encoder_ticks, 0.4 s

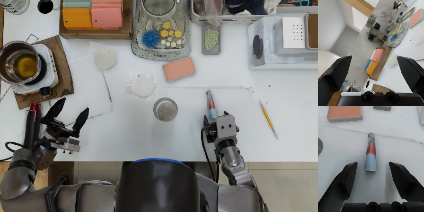R joints 26 -27 17 -32 21 22 -9, 179 -147 24, 77 17 -62, 21 -98 -1, 57. L joints 6 81 -36 26 35 -63 74, 199 248 134, 82 -57 7, -24 -46 -86, 81. Camera 149 -3 878, 7 3 -100, 1 -100 -3
2346,1745,2237,1679,2282,2294,1949,57,2119,2969,1634,2341,2443,1335,2891,81

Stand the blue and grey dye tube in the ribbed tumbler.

2320,1774,2261,1797,2240,2177,1974,11,2119,2969,1634,2341,2443,1335,2891,82
